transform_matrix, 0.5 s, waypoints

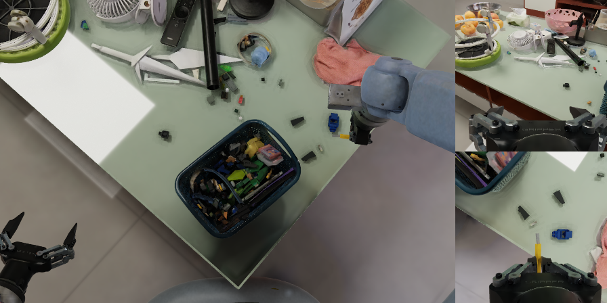R 452 -279 108, 0 0 -100, 98 -18 0, 8. L 292 333 206, 78 -22 -59, -25 -97 3, 103. Camera 127 4 1285, 25 -1 -97, -5 -100 0
right matrix: 0.176 0.984 -0.001 0.452 0.984 -0.176 -0.003 -0.279 -0.003 -0.001 -1.000 0.108; gripper: 0.008
left matrix: 0.578 -0.250 0.777 0.292 -0.124 -0.968 -0.219 0.333 0.807 0.030 -0.590 0.206; gripper: 0.103

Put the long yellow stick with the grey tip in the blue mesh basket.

right matrix: -0.068 0.998 -0.006 0.444 0.998 0.068 -0.003 -0.222 -0.003 -0.006 -1.000 0.141; gripper: 0.000
